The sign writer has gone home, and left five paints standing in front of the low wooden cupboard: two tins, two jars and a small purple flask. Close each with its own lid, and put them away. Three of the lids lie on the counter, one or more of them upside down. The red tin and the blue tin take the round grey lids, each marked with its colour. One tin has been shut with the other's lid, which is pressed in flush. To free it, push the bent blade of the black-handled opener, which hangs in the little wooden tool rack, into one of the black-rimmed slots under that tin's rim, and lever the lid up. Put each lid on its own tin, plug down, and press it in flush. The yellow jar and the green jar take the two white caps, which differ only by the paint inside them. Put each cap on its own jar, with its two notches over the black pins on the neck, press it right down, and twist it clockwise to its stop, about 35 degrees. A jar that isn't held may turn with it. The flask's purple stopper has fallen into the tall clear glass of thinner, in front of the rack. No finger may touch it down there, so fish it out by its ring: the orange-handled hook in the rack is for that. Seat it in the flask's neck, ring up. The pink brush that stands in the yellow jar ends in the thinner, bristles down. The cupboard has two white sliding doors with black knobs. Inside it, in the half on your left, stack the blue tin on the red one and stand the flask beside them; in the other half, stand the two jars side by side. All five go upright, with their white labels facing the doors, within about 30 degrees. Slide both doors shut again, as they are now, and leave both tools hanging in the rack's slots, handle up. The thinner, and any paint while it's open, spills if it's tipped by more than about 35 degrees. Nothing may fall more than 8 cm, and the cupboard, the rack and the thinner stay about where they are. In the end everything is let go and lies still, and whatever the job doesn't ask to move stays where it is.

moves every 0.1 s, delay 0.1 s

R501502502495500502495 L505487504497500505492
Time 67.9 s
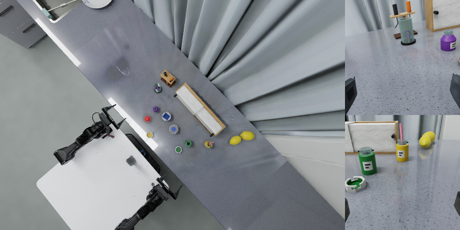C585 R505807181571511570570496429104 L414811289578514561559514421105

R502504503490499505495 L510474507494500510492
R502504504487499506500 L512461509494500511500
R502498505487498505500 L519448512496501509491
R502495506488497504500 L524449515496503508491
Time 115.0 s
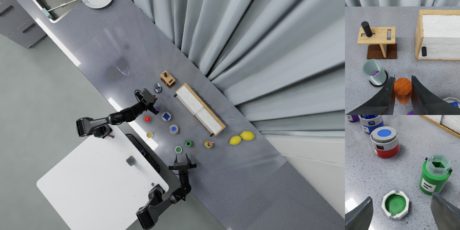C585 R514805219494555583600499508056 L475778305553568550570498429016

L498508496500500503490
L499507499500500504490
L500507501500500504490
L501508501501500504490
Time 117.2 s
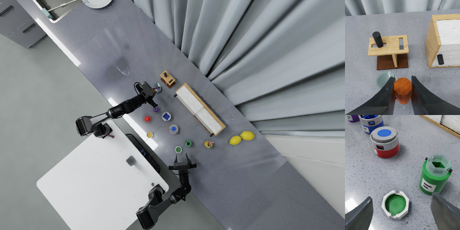C585 R514805219494555583600499508056 L475780319556565551566502425016

L504495530503503493490
L504508520502503493490
L503520514501502493490
L502522504500502493490
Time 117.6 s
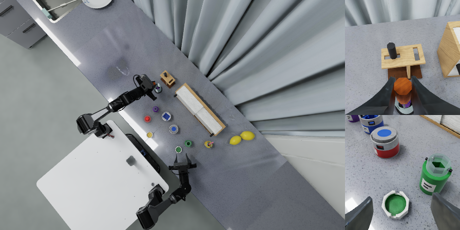C585 R514805219494555583600499508056 L475783329560561552563504422016

L499522497499500493490
L500509495499499494490
L499497496499499494490
L499489498499499494490
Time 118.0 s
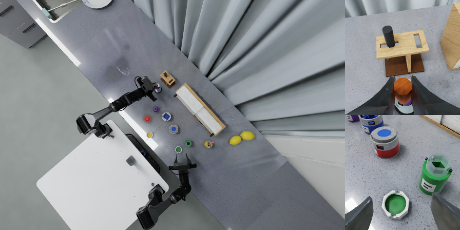C585 R514805219494555583600499508056 L474794329560562551562504422016

L500488497499499494490
L500488497499499494490
L500488497499499494490
L500488497499499494490
L500488497499499494490
L501490498499499494490
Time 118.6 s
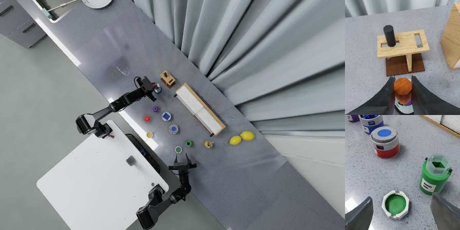C585 R514805219494555583600499508056 L474793329560561551562504422016

L502493499499499496490
L502496500499500497490
L501498500
L501498500
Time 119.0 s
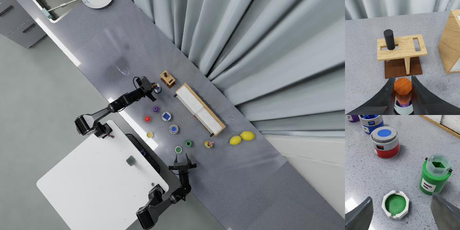C585 R514805219494555583600499508056 L474791328562560551563501422016

hold
L501508501
L501517501500500501490
L501522501
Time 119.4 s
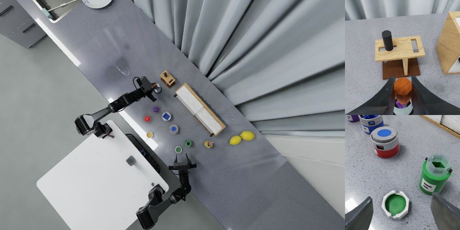C585 R514805219494555583600499508056 L474792328563559550562500422016

L501524502
L500515502
L500508502
L500504501
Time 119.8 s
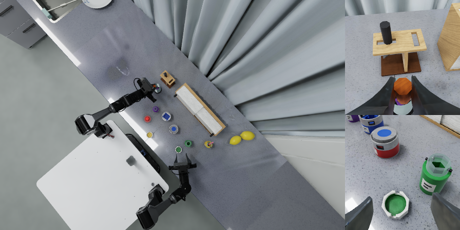C585 R514805219494555583600499508056 L474796328563559550563500422016

L500504501
L501506506
L502508510499499503490
L505507510
L507505510
L505502506500499501490
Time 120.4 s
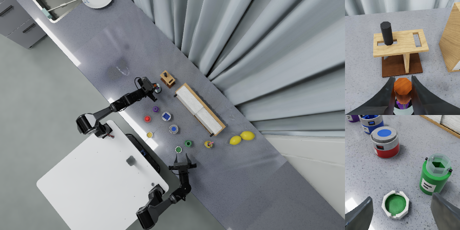C585 R514805219494555583600499508056 L475797330563559550563500422016

L503500502500500500490
hold
hold
L500494502
L499486503
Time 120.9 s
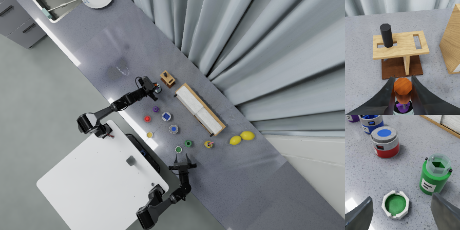C585 R514805219494555583600499508056 L476797330563559550563500422016

L498475503
L497467502
L498462501499499501490
L498459500
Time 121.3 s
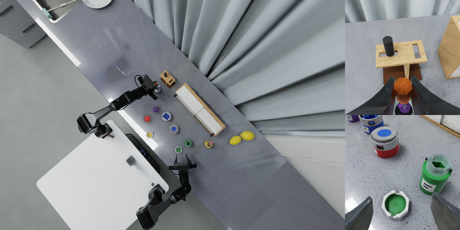C585 R514805219494555583600499508056 L476789331563560550562500422016

L498456500499500502490
L498456499
L493470486499500503490
L487484473498500503490
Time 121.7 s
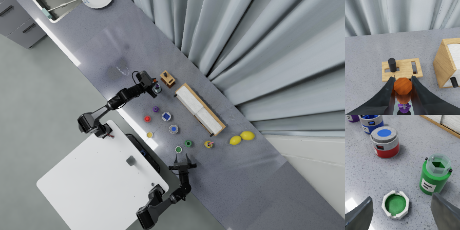C585 R514805219494555583600499508056 L476773331563559551563500422016

L488495474498500503490
L484498471498499503490
L480503468499499503490
L480506471499499503490
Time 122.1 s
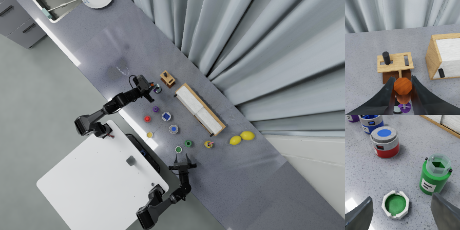C585 R514805219494555583600499508056 L473769321562561549562499422016

L478508472499499503490
L475510471499498503490
L477511475499498503490
L475513476500498503490
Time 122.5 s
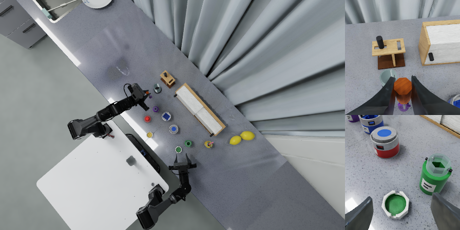C585 R514805219494555583600499508056 L465770310562561548562499422016

L473515477501498504490
L475516480501498504490
L474517483501498504490
L474519485501498504490
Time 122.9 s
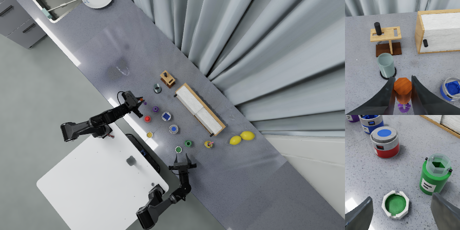C585 R514805219494555583600499508056 L457771301563561548562498422016

L475520487501498505490
L483518493502498505490
L486517497502498505490
L488517498502498505490
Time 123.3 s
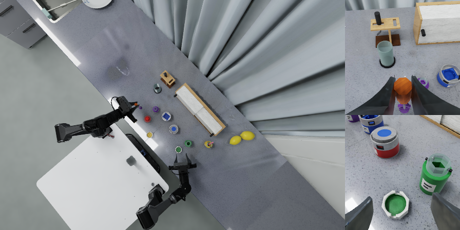C585 R514805219494555583600499508056 L449773295564560548562497421016

L489517499502498505490
L491516500503498505490
L492516501503498505490
L493516502503498505490
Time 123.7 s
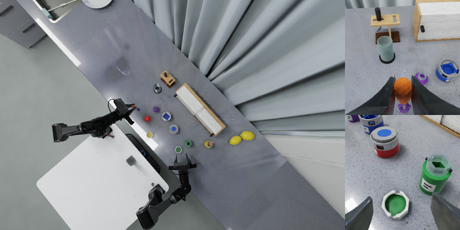C585 R514805219494555583600499508056 L445774292566558548562496421016

L494515503503498505490
L495515503503498506490
L496514503503498506490
L498514505503498506490
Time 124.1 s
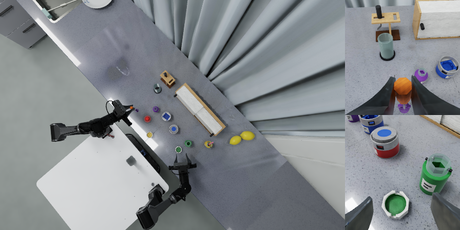C585 R514805219494555583600499508056 L443776291567557548561495421016

L500513506503498507490
L501513507503498507490
L502513507503498507490
L502512507503498507490
L502512507503498507490
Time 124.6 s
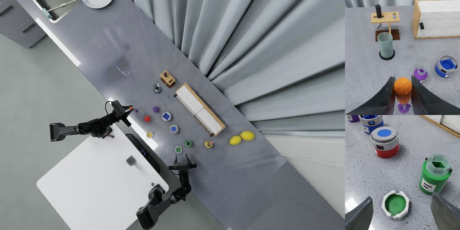C585 R514805219494555583600499508056 L442776291567557548561495421016

L502512506502498507490
L502510505501498505490
L501506503501499503490
L501504501
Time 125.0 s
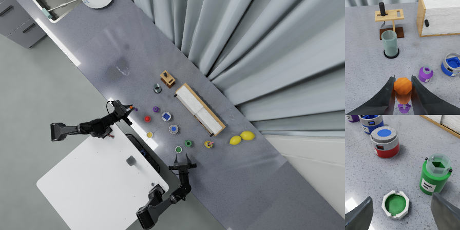C585 R514805219494555583600499508056 L442778292563559551563500422016

hold
hold
hold
L514499501
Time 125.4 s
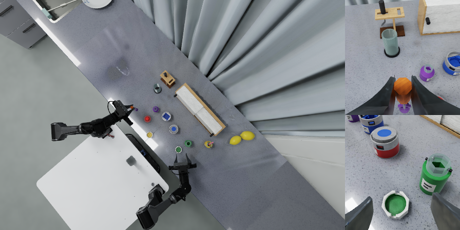C585 R514805219494555583600499508056 L442779292563559551563501422016

L529498501500501499490
L532494501500501497490
L538493500500502496490
L541492501500501495490
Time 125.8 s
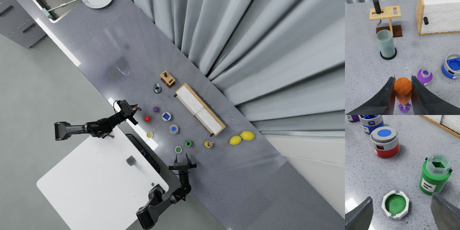C585 R514805219494555583600499508056 L450781293561561551563502422016

L530491501501501496490
L531491501501501496490
L534490501500501496490
L527489501500500495490
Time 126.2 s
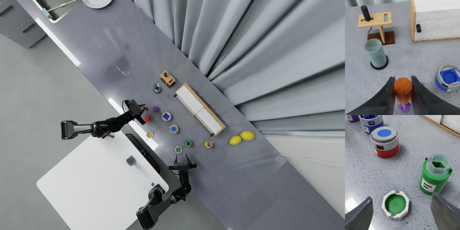C585 R514805219494555583600499508056 L461782294561561550562502422016

L529490501500500495490
L533489501501500495490
L526487501501501495490
L510487500501500496490
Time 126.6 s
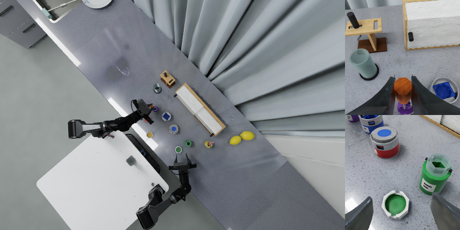C585 R514805219494555583600499508056 L472784294561561550563502422016

L496486501500499497490
L493484501500499497490
L493484501500499497490
L494484501500499496490
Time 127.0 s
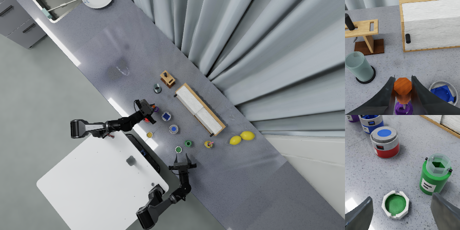C585 R514805219494555583600499508056 L474785294561561551563502422016

L494484500500499496490
L494484500500500496490
L494484500500500496490
L495485500500500496490
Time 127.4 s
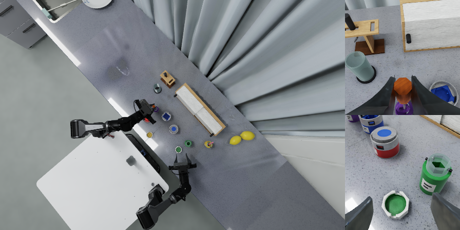C585 R514805219494555583600499508056 L474784294561561551563502422016

L496489500
L498494500
L499498500
hold
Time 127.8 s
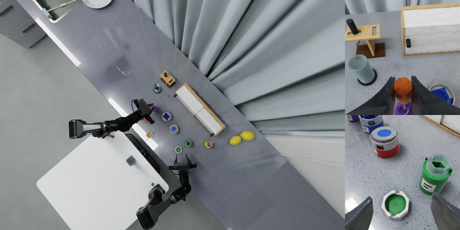C585 R514805219494555583600499508056 L473781294563559551563500422016

hold
L499505500
L497511500
L498516500
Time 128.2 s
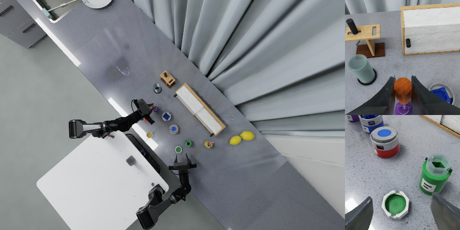C585 R514805219494555583600499508056 L472781294563559550563500422016

L500519500
L501518500
L500518500
L501513500
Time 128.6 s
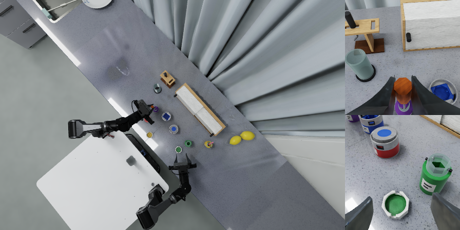C585 R514805219494555583600499508056 L472786294563559550563500422016

L503508500
L503505501
L502505501
L502505501
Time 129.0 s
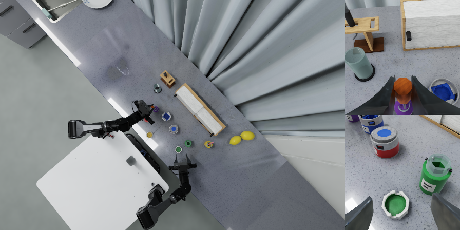C585 R514805219494555583600499508056 L472787294563559550563499422016

L502505501
L494507498501499502490
L487508495501498503490
L485495492500499503490
L485481491
L498473503499498502490
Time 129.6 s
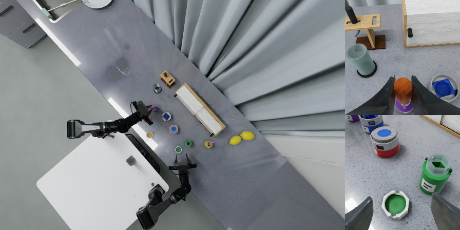C585 R514805219494555583600499508056 L469786292562559551564500423016

L511471514499497502490
L522482523500497502490
L528496529500498503490
L529503528500498502490
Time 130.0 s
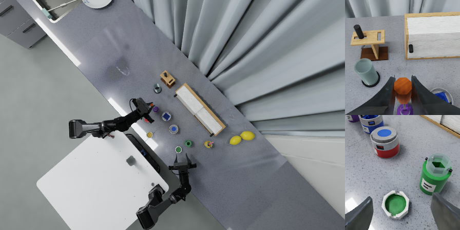C585 R514805219494555583600499508056 L473776296561559553566499424016

L528504530
L527502530500498500490
L524500528
L517499518
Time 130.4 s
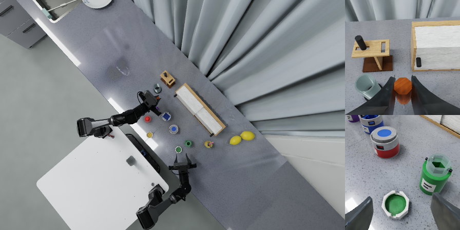C585 R514805219494555583600499508056 L482778307558561555568501427016

L513499515500500498490
L511497514
L511496514500499497490
L510496512
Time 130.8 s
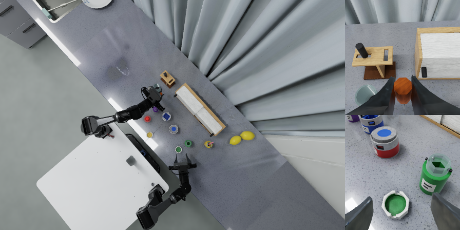C585 R514805219494555583600499508056 L486779313556561556569502428016

L509496510500500497490
L507495508
L506494507501500497490
L507493507501500497490
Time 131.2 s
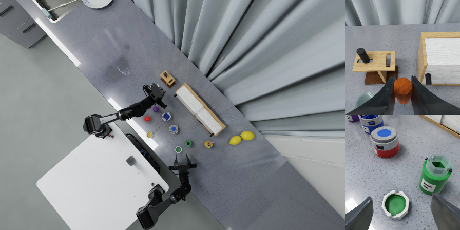C585 R514805219494555583600499508056 L488780316555561556570502429016

L507493507501500496490
L505493506501501497490
L503492503501501497490
L502491501501501497490
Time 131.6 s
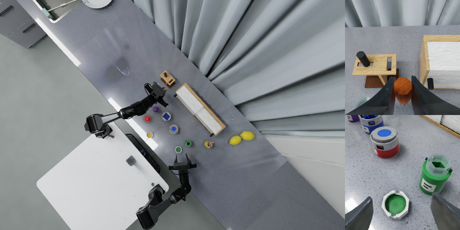C585 R514805219494555583600499508056 L489780319555561557571502430016

L502491499500501496490
L502492499500501496490
L502492499500501497490
L501493499500501497490
